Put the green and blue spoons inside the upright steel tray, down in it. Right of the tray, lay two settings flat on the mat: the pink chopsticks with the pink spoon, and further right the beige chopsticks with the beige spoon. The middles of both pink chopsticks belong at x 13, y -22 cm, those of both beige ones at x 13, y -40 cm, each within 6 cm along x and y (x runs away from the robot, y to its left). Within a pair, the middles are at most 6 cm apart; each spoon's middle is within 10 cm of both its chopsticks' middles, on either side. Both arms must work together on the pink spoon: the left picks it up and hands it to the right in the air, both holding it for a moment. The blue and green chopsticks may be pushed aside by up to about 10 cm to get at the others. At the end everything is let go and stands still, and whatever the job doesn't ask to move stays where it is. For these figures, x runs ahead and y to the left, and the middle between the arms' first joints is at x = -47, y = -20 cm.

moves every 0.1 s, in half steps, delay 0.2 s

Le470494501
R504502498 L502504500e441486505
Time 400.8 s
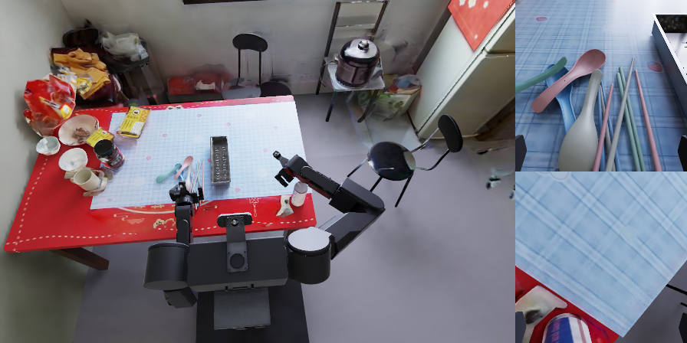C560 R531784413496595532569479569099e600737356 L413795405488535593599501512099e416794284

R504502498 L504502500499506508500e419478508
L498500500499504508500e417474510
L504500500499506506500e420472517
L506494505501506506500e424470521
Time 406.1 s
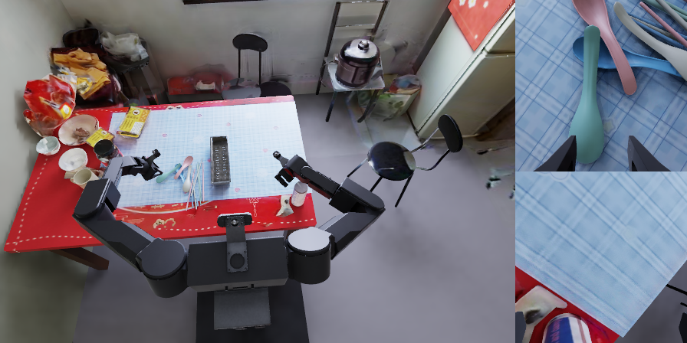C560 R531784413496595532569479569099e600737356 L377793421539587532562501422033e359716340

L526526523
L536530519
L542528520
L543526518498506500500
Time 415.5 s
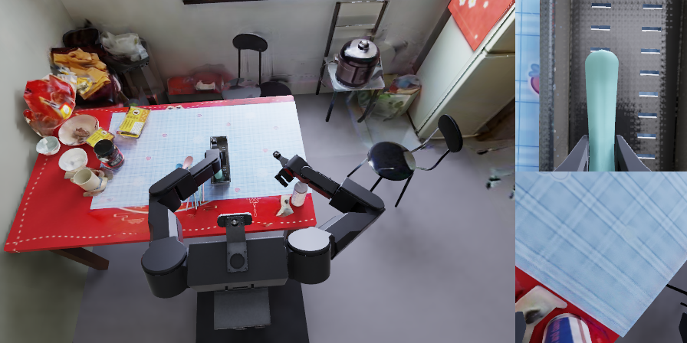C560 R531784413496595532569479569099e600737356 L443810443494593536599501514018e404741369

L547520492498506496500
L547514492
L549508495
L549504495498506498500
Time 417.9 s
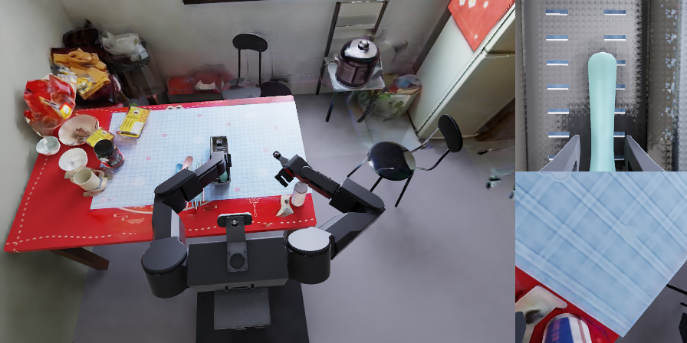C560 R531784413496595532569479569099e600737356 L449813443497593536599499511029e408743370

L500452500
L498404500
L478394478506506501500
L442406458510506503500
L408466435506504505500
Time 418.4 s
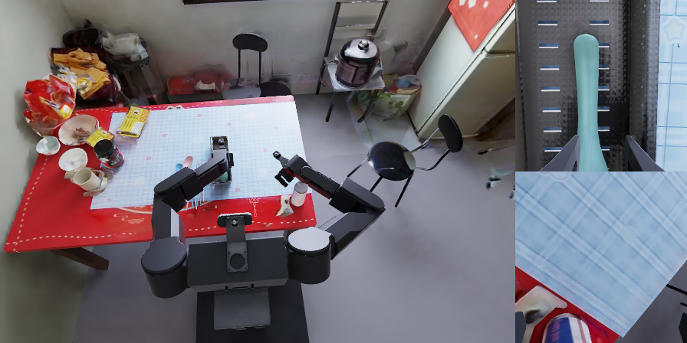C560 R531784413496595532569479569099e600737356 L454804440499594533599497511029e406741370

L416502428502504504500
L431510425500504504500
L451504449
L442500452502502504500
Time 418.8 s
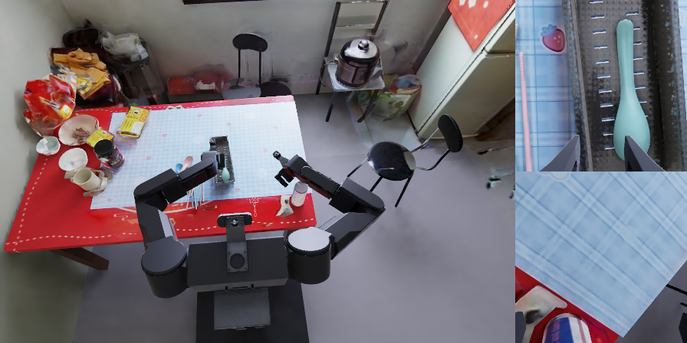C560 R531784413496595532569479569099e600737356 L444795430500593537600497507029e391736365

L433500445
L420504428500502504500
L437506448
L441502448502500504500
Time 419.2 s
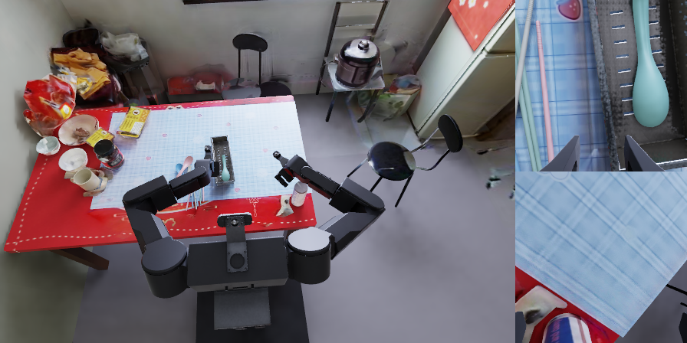C560 R531784413496595532569479569099e600737356 L439795420502592538600497503029e382737359

L441500442504502504500
L425504427500502504500
L435504448
L442498450502500504500
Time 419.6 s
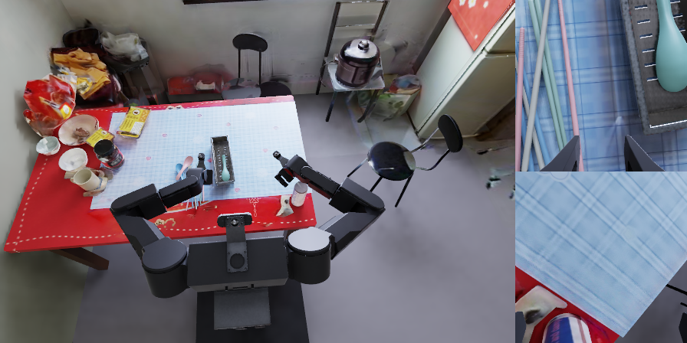C560 R531784413496595532569479569099e600737356 L432795410503592540600497500029e373737351

L443496442
L427500427500500504500
L437500448
L442496452502500504500
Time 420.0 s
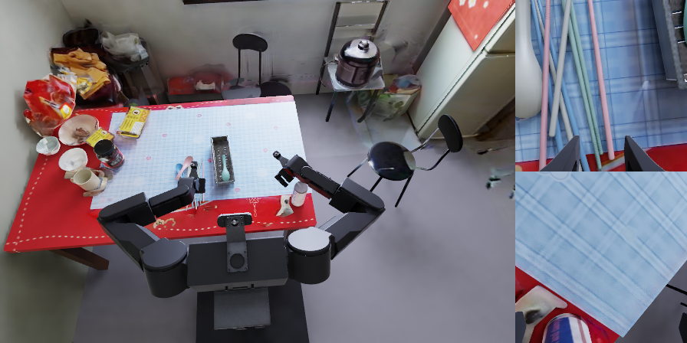C560 R531784413496595532569479569099e600737356 L425796400503592540600498498029e366736342

L446496451504502502500
L435502442
L440500454502498504500
L456492472
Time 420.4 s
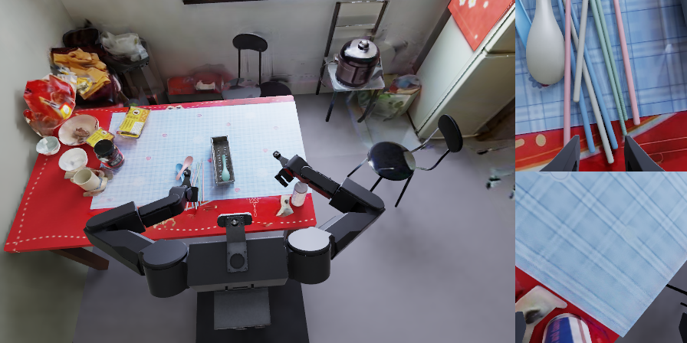C560 R531784413496595532569479569099e600737356 L419797391504591541600498495029e359734332

L465504485
L470512499
L470516501498496504500
L470516503498494504500
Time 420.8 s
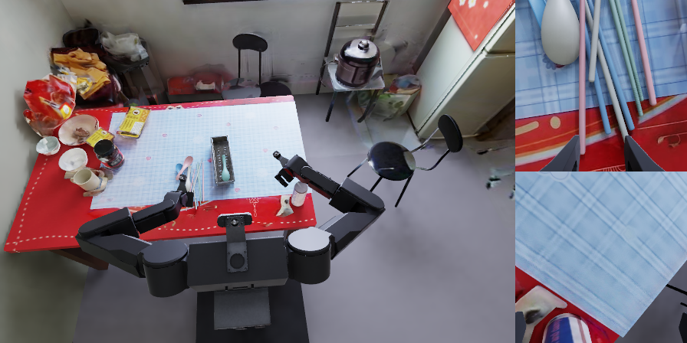C560 R531784413496595532569479569099e600737356 L416798387505590543600498493029e356733327

L471514505500494504500
L478516504
L478516504
L478514504
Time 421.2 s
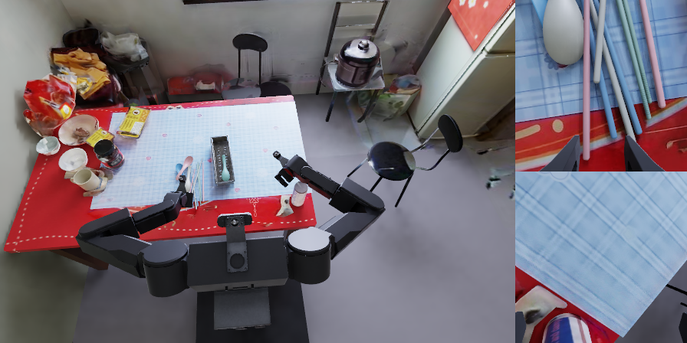C560 R531784413496595532569479569099e600737356 L414800387504590543600499494029e356733326

L482508500
L486504501
L488502499
L488502499
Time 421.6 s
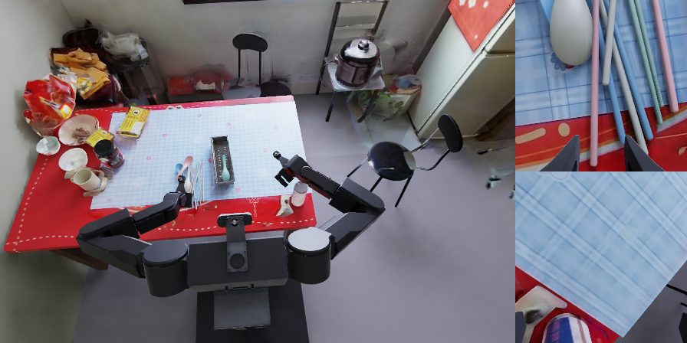C560 R531784413496595532569479569099e600737356 L412802388503590542600500495029e356734326

L488502499
L488502499
L490500499
L490500499
L494498501
L494500499
L496500502
L498500500
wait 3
L495522506500500500495
L491546513500500500495
L487556513498498502493
L497548516
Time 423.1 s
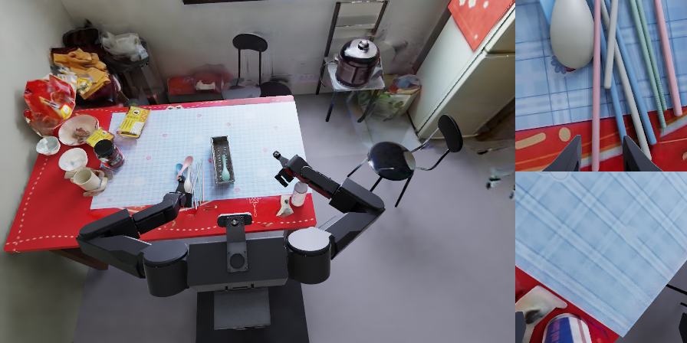C560 R531784413496595532569479569099e600737356 L411805389503590543600499495025e356734326

L516532518
L521526514
L519518508
L518516506
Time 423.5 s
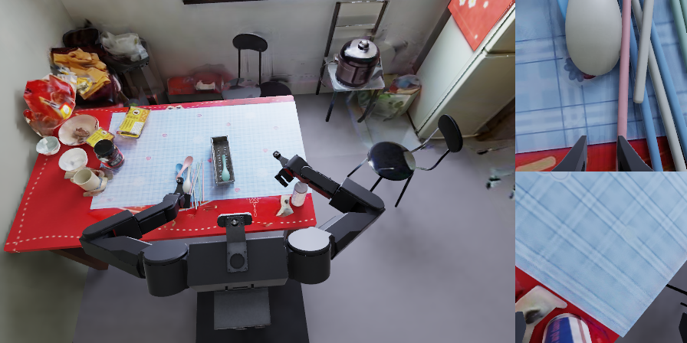C560 R531784413496595532569479569099e600737356 L408812392500590543600501497020e357737326

L520516504
L518516502
L520516498496502498495
L518514498496502498495
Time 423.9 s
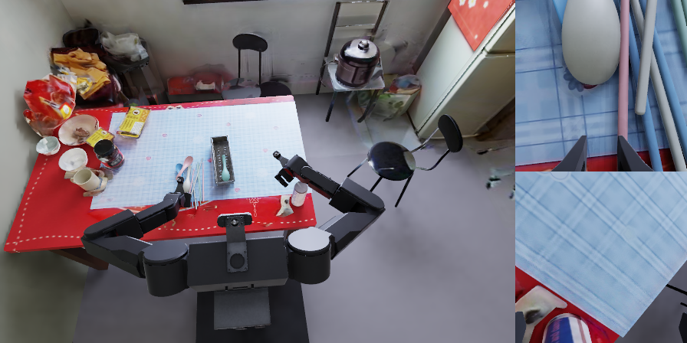C560 R531784413496595532569479569099e600737356 L407813393500590544600501497020e358738327

L518514498498502498491
L516514498498502500493
L516514496496502500495
L512510497498502500495
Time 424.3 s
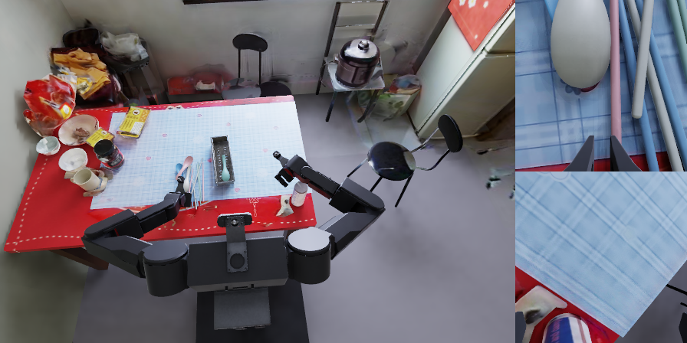C560 R531784413496595532569479569099e600737356 L408813394501590544600501496008e358738327

L510510497
L510510497
L511508495
L508502497
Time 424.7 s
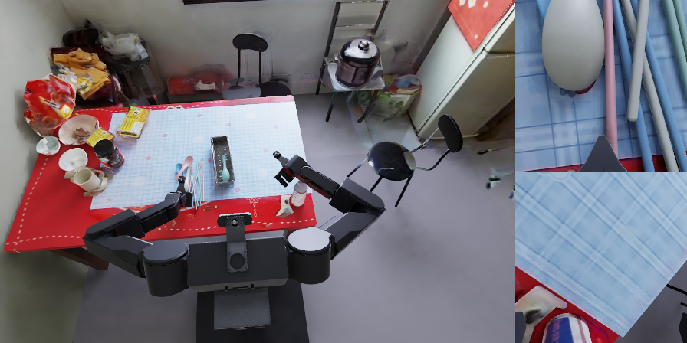C560 R531784413496595532569479569099e600737356 L409814394501590543600500496000e358739328

L508490497500502498505
L510476497
L506448499
L506422505
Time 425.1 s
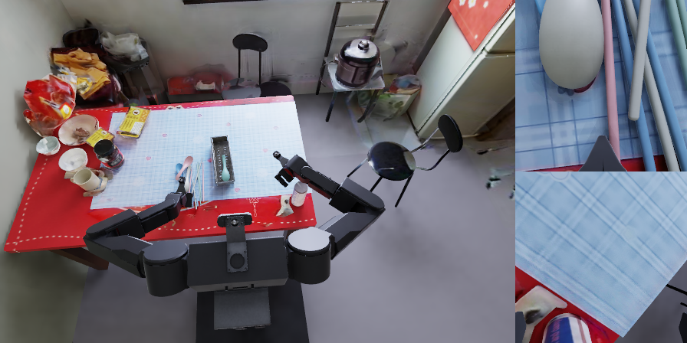C560 R531784413496595532569479569099e600737356 L409814393501591542600500497000e359739328

L497400510506502501500
L489394511508500501500
L475426506508498503500
L466460503506496505500
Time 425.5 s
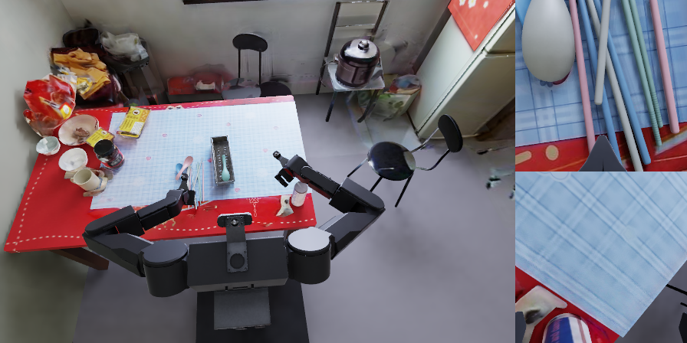C560 R531784413496595532569479569099e600737356 L415804392504592539600498494000e358736330

L468480499
L470478503506496503500
L470478503506496503500
L468480501504496504500
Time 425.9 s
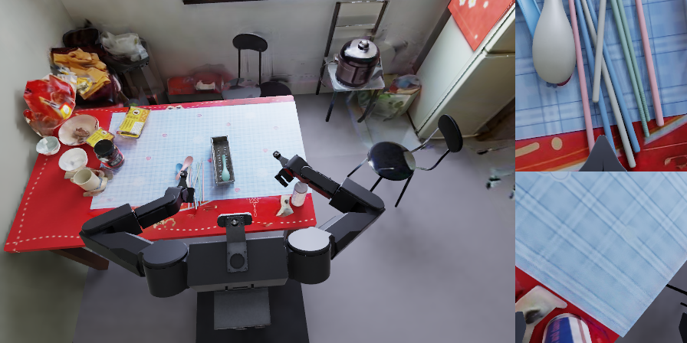C560 R531784413496595532569479569099e600737356 L415800392504592540600498494000e357733330

L476484502
L492488503
L496494502
L496496502
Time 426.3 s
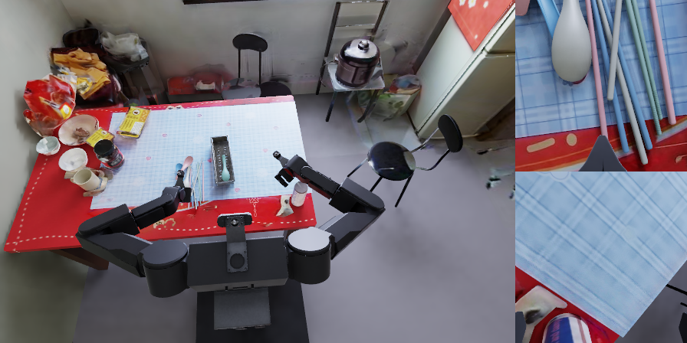C560 R531784413496595532569479569099e600737356 L412798392502591541600500495000e356731328

L494496501
L496496502
hold
hold
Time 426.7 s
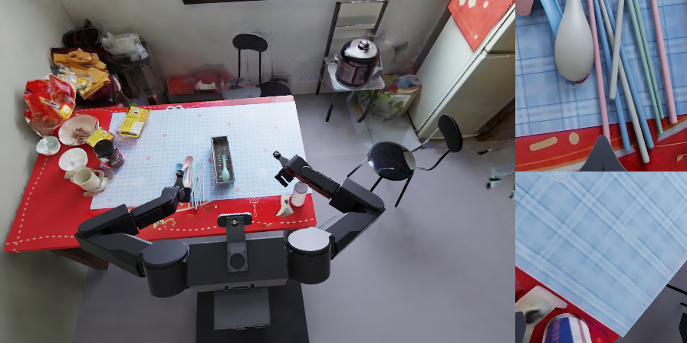C560 R531784413496595532569479569099e600737356 L411798392502591541600500495000e356731328

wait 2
L502524496500494500517
L503548492500486500517
L513564485496486498511
L522570482494490497500
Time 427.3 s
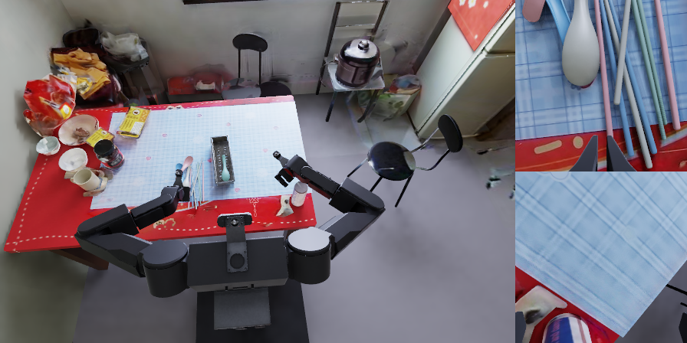C560 R531784413496595532569479569099e600737356 L409798393500590544600501499011e356731328

L535552493496494496500
L538542504497498494500
L531540509497502494500
L527538511
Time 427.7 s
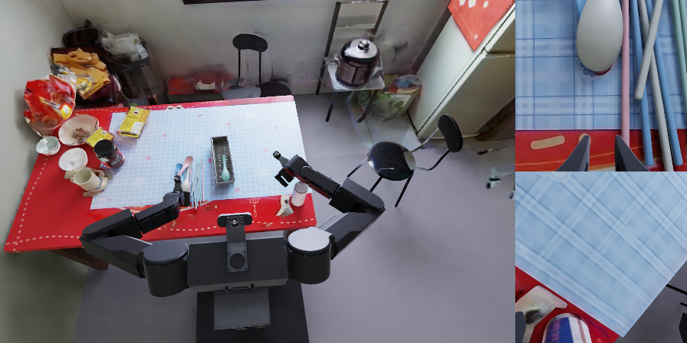C560 R531784413496595532569479569099e600737356 L407806390495590543600502508016e357737327

L528534507
L533530507
L534530505
L534530505
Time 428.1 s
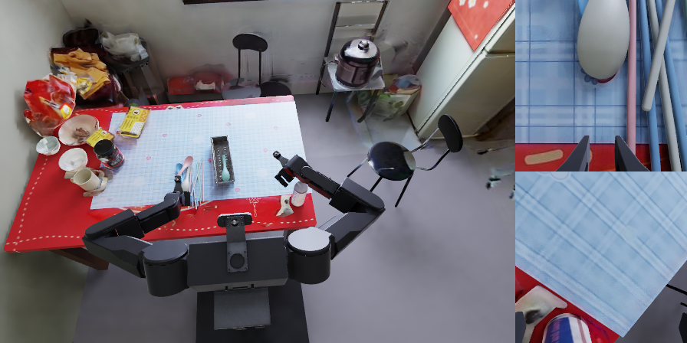C560 R531784413496595532569479569099e600737356 L406809392494590543600502509016e358738327

L532528503
L532526503
L534524503
L534522503
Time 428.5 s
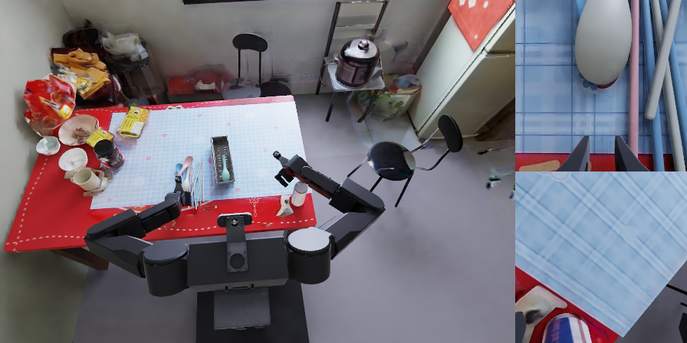C560 R531784413496595532569479569099e600737356 L406812393494590543600502509016e359739328

L536520501
L534518499
L536518499
L536518499
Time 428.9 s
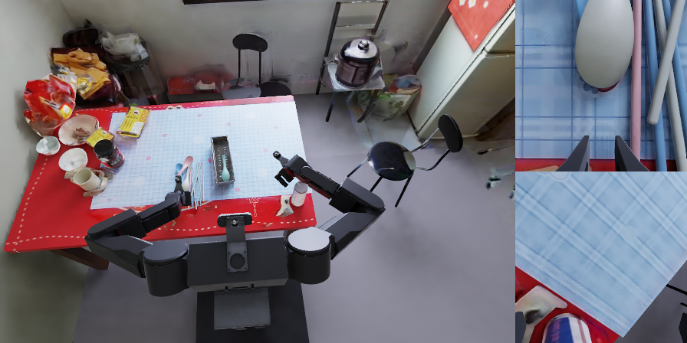C560 R531784413496595532569479569099e600737356 L406812394494590543600502509016e359740328

L536518499
L524512498
L508506499
L502504500
L504504500
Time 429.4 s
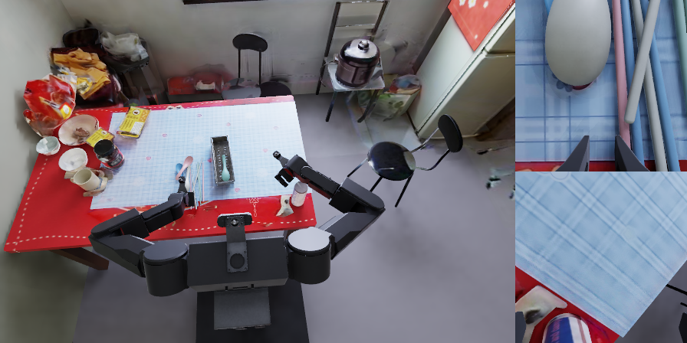C560 R531784413496595532569479569099e600737356 L410814394497591542600500507016e361742329

L504504500
L504504500
L504504500
L502504500
L502504500
L502504498
L502504498
L502504498
L502456500
L502408500
L513392537506514501500
L515396574510526501500
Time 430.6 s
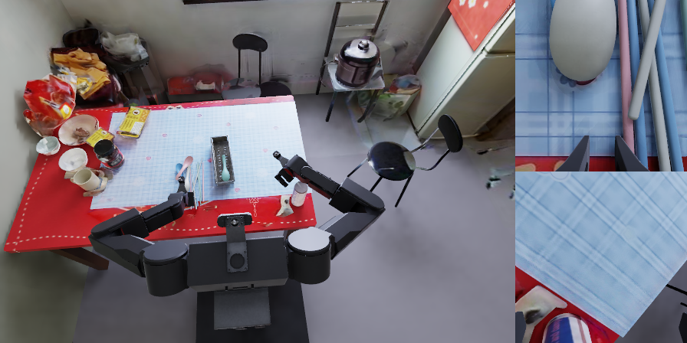C560 R531784413496595532569479569099e600737356 L411812393496592539600500509016e361741330

L493446574504520504500
L482480567503514506500
L485498553499512506500
L502500540500512502500
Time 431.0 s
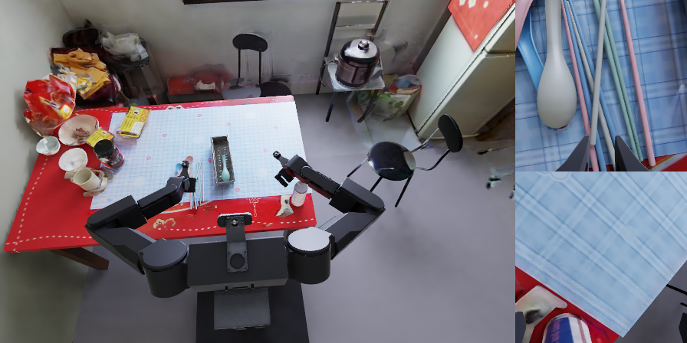C560 R531784413496595532569479569099e600737356 L415796405505590542600498493016e361732336

L499492530502506502500
L494502518
L497510514
L499514510
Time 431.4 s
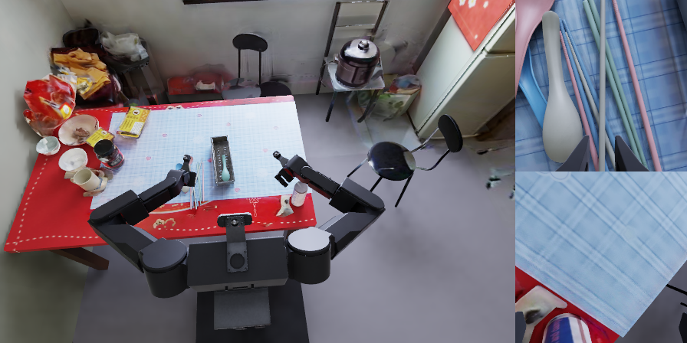C560 R531784413496595532569479569099e600737356 L415797412507591541599499487016e362731340

L499514506
L497512506
L497512506
L497512506
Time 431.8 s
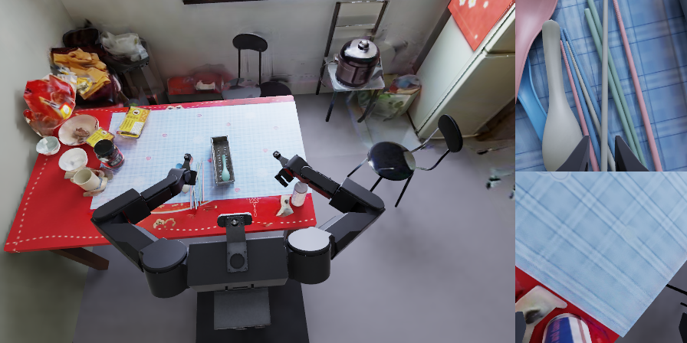C560 R531784413496595532569479569099e600737356 L415799415507591542599499487016e364732341

L498512502
L500510498
L499506494
L501504494
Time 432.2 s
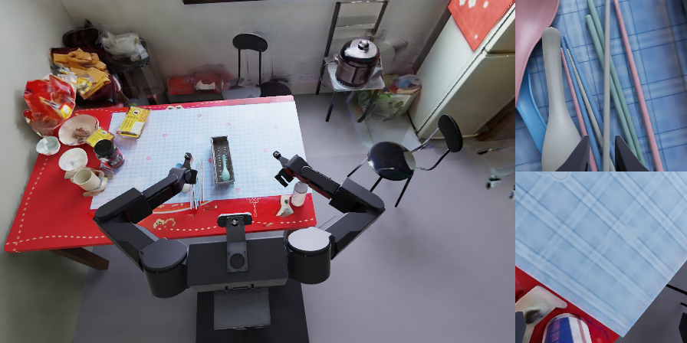C560 R531784413496595532569479569099e600737356 L415800417506590542599499487016e365733342

L501502494
L501502494
L501502494
L500500496
hold
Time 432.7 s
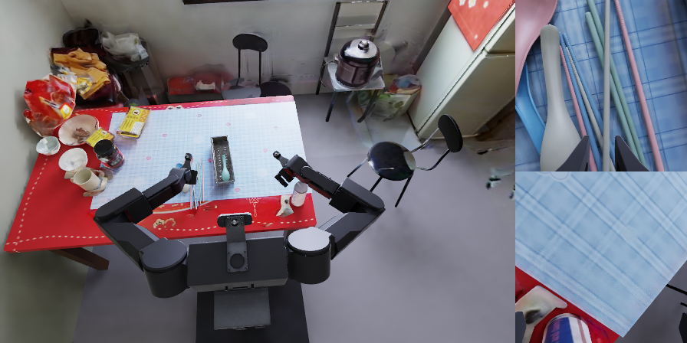C560 R531784413496595532569479569099e600737356 L415801416506591542599499487016e365733342

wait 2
L496498500
L496498500
L496498500
L496500500
hold
L496500500
L501516510
L506530519
L512534517
L519536514
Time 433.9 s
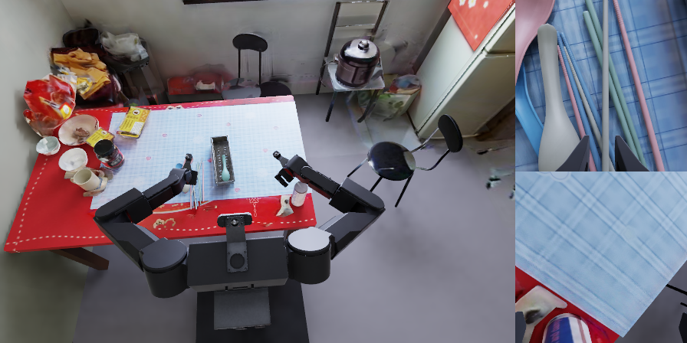C560 R531784413496595532569479569099e600737356 L415802417506590542599500486016e365733343

L515534509
L509530511
L509524507
L511520507
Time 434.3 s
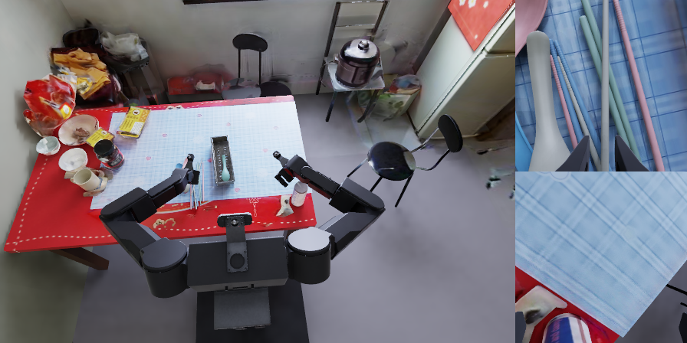C560 R531784413496595532569479569099e600737356 L416807420506590542599500487016e368736345

L514520505
L514520505
L514518503
L514516503
